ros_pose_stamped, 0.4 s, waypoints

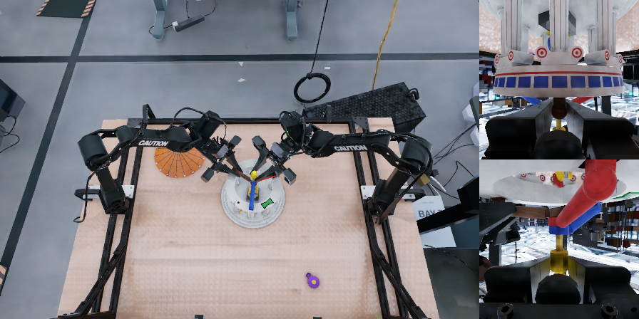R 50 -25 213, -62 77 -17, -78 -62 0, 20. L 81 29 152, -54 -76 -36, 82 -58 1, 13. Camera -265 1 1040, 41 3 -91, 1 -100 -2
right_pose: {position: {x: 0.0496, y: -0.0253, z: 0.2126}, orientation: {x: -0.688, y: 0.331, z: 0.582, w: 0.279}}
right_gripper: {position: 0.0201}
left_pose: {position: {x: 0.0814, y: 0.0292, z: 0.1517}, orientation: {x: 0.732, y: 0.378, z: -0.502, w: 0.263}}
left_gripper: {position: 0.0125}

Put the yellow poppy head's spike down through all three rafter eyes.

right_pose: {position: {x: 0.0495, y: -0.0253, z: 0.2040}, orientation: {x: -0.688, y: 0.332, z: 0.583, w: 0.277}}
right_gripper: {position: 0.0000}
left_pose: {position: {x: 0.0815, y: 0.0292, z: 0.1517}, orientation: {x: 0.732, y: 0.377, z: -0.503, w: 0.263}}
left_gripper: {position: 0.0000}
